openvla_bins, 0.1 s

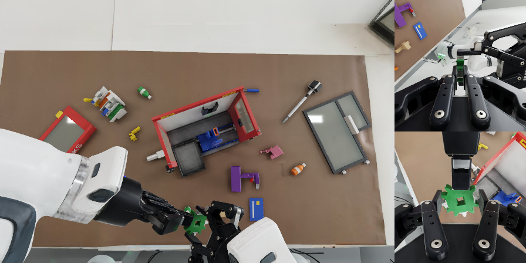R -2 181 429, -49 -8 87, 41 -90 14, 52. L -25 169 420, 75 43 51, 51 13 -85, 12. Camera 890, 2 -14 -99

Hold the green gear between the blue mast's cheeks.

128 129 128 128 128 128 207 128 129 127 128 128 128 0
